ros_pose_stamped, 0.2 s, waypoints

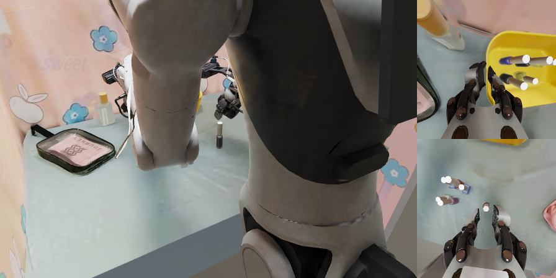R 335 -35 114, 47 17 -86, 35 -94 0, 28. L 576 152 55, 63 -4 -78, 17 -97 19, 3. Camera -340 380 582, 72 -40 -57, -48 -88 1
right_pose: {position: {x: 0.3347, y: -0.0347, z: 0.1140}, orientation: {x: -0.950, y: -0.170, z: -0.258, w: 0.045}}
right_gripper: {position: 0.0282}
left_pose: {position: {x: 0.5764, y: 0.1518, z: 0.0553}, orientation: {x: 0.936, y: 0.115, z: 0.328, w: 0.063}}
left_gripper: {position: 0.0030}

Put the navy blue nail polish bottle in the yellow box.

right_pose: {position: {x: 0.3351, y: -0.0343, z: 0.1090}, orientation: {x: -0.950, y: -0.175, z: -0.255, w: 0.048}}
right_gripper: {position: 0.0280}
left_pose: {position: {x: 0.5769, y: 0.1518, z: 0.0562}, orientation: {x: 0.935, y: 0.108, z: 0.331, w: 0.064}}
left_gripper: {position: 0.0000}
